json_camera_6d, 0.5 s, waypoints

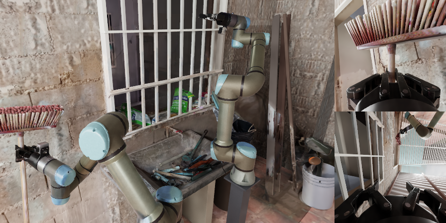R 210 -566 1317, -93 -1 -37, 35 34 -87, 87. L -678 167 1035, -86 -34 38, 45 -16 88, 21. Camera 909, 0 -93 -36
{"right": {"position": [0.210, -0.566, 1.317], "rotation": [-0.134, 0.939, 0.317, 0.346, 0.344, -0.873], "gripper": 0.087}, "left": {"position": [-0.678, 0.167, 1.035], "rotation": [0.234, -0.929, -0.286, 0.452, -0.157, 0.878], "gripper": 0.021}}

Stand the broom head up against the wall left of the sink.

{"right": {"position": [0.210, -0.566, 1.317], "rotation": [-0.134, 0.939, 0.318, 0.346, 0.345, -0.873], "gripper": 0.088}, "left": {"position": [-0.734, 0.196, 1.115], "rotation": [0.066, -0.941, -0.333, 0.453, -0.269, 0.850], "gripper": 0.000}}
